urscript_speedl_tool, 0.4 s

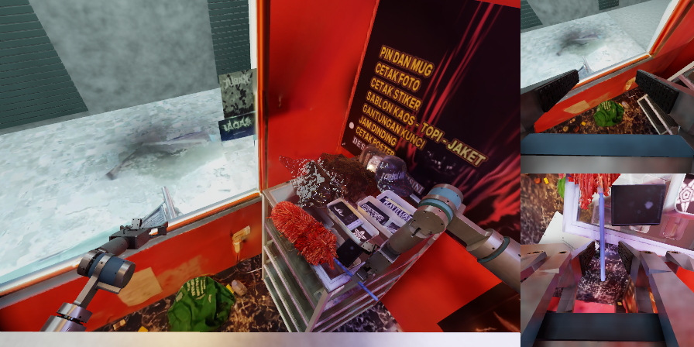R 308 770 332, -9 99 12, 78 0 63, 40. L -403 784 530, -2 66 75, 100 2 0, 92. Base. Camera 1039, 0 70 71, 100 1 0

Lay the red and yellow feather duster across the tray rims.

speedl(in_tool([-0.013, -0.021, 0.065, 0.01, -0.01, -0.03]), a=5) # right
rq_move(152) # right
speedl(in_tool([0.000, 0.000, 0.000, 0.00, 0.00, 0.00]), a=5) # left
rq_move(3) # left
set_base([0.000, 0.000, 0.000])
